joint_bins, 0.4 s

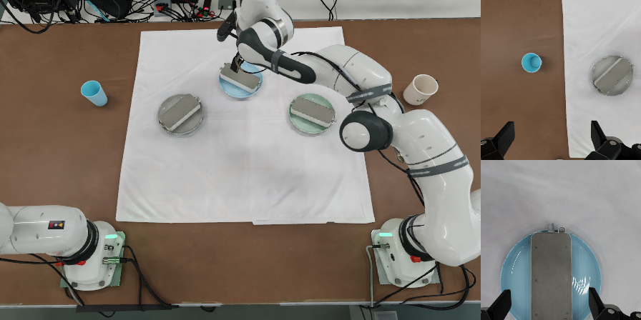R joints 30 73 26 -29 -23 110 -16, 663 18 120, 12 17 -98, 86 -50 2, 89. L joints 1 -6 -5 -96 0 89 -2, 512 492 473, -1 2 -100, -4 -100 -2, 89. Camera -95 18 1033, 36 1 -93, -1 -100 -1

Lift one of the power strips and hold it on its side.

115 124 130 89 127 175 130 254 128 128 128 128 128 128 128 255
